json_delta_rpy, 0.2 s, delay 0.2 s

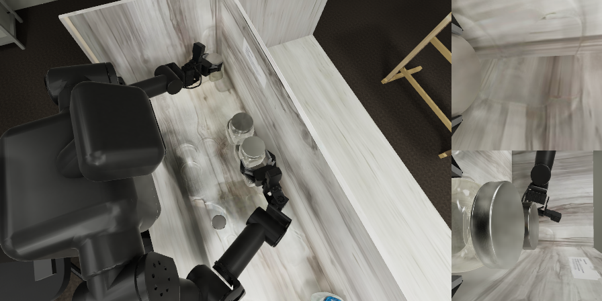R 404 36 183, 0 99 -17, 100 0 -1, 98. L 446 597 111, 80 49 -34, 53 -85 1, 85. Camera 196 -210 1009, 13 34 -93, 93 -36 0

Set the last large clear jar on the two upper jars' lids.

{"right": {"position": {"x": -8.4, "y": -18.8, "z": -2.4}, "rotation": {"roll": -0.4, "pitch": 0.2, "yaw": -2.9}}, "left": {"position": {"x": 0.1, "y": -2.2, "z": 15.0}, "rotation": {"roll": 0.1, "pitch": -0.1, "yaw": -0.9}, "grip": 0.41}}
